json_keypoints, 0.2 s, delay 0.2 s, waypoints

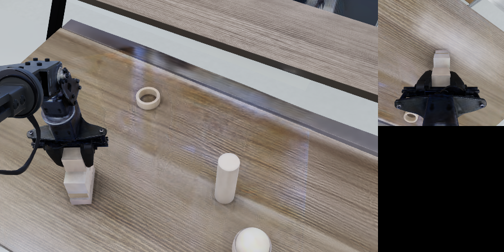R 250 119 81, 3 1 -100, -48 88 0, 28. Camera 17 -181 588, 55 28 -79, 46 -89 0
{"arm": {"points": [247.2, 117.4, 201.2, 262.1, 97.6, 81.3, 238.7, 140.0, 81.2]}}

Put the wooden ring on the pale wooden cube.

{"arm": {"points": [246.5, 117.0, 198.3, 266.1, 86.7, 78.4, 231.6, 149.2, 78.2]}}
